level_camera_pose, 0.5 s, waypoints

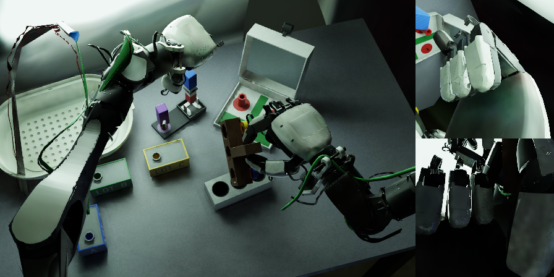R 75 815 443, -94 33 -3, 19 44 -88, 17, tips 42 94 67, 45 51 72, 24 75 5, 38 73 -10, 51 70 -25. L -46 840 630, 24 97 -7, 64 -10 77, 40, tips 34 -101 76, 36 -36 79, 22 -73 12, 37 -72 -1, 51 -71 -14. Camera 1008, 0 87 50, 100 0 0
R519704361406533497519544412017t500500500i500500500m500500500r500500500l500500500 L488710407524597493564490577040t500500500i500500500m500500500r500500500l500500500

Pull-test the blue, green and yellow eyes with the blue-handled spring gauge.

R519704361406533497519544412000 L491710412505600499575497566036
